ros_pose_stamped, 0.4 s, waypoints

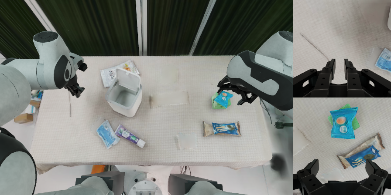R 417 -336 193, -15 9 -98, -50 -87 0, 85. L 430 360 145, -16 7 -98, -42 -91 0, 18. Camera 129 21 876, 37 1 -93, 4 -100 1
right_pose: {position: {x: 0.4170, y: -0.3364, z: 0.1926}, orientation: {x: -0.962, y: 0.258, z: 0.085, w: 0.022}}
right_gripper: {position: 0.0849}
left_pose: {position: {x: 0.4299, y: 0.3600, z: 0.1449}, orientation: {x: -0.973, y: 0.213, z: 0.085, w: 0.020}}
left_gripper: {position: 0.0175}

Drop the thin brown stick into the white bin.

right_pose: {position: {x: 0.4168, y: -0.3363, z: 0.1925}, orientation: {x: -0.962, y: 0.258, z: 0.086, w: 0.022}}
right_gripper: {position: 0.0850}
left_pose: {position: {x: 0.4636, y: 0.4310, z: 0.0965}, orientation: {x: -0.992, y: -0.051, z: 0.119, w: -0.004}}
left_gripper: {position: 0.0267}
